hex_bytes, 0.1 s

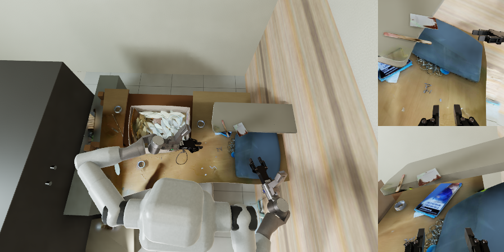R 374 1055 201, -26 18 95, 92 34 19, 58. L 53 1002 274, 89 46 8, 25 -31 -92, 21. Camera 1204, -1 93 37, 100 1 0

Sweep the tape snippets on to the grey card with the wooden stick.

7FD7CD83D7F88438A23FC8207F483E81084D758B81
